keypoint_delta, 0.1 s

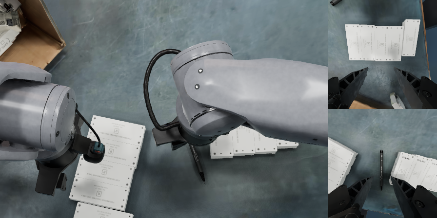R 52 804 204, 0 100 0, 96 0 30, 40. L -161 797 168, 0 100 0, -20 0 -98, 62. Camera 857, 0 95 30, 100 0 0

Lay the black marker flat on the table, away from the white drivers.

R500500500496501499504501501 L499501500500500506499500497
